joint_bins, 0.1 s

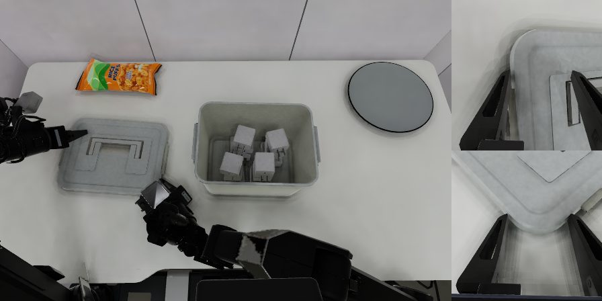R joints 72 140 -83 -28 -26 13, 249 199 10, 66 62 -43, 69 -73 1, 57. L joints 23 112 -62 12 -36 15, 392 407 33, 58 -38 -72, -12 -92 38, 59. Camera 77 27 673, 38 0 -92, 0 -100 0

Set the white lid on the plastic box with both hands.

128 127 127 131 128 128 149 128 127 126 131 127 128 153
